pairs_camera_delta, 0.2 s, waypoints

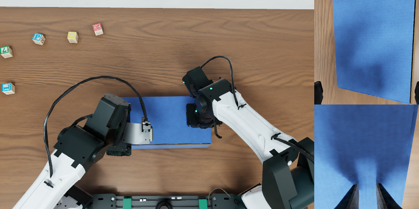R 136 56 844, -1 32 95, 100 -1 1, 20. L -85 61 749, 28 -8 96, 0 100 8, 94. Camera 903, 2 -32 -95

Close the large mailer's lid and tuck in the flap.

R: position x=+118 y=-50 z=-73 rotation rx=+4.4 ry=-2.1 rz=-3.9 grip=+30 | L: position x=-67 y=-30 z=-3 rotation rx=-12.5 ry=-9.2 rz=-35.5 grip=+1
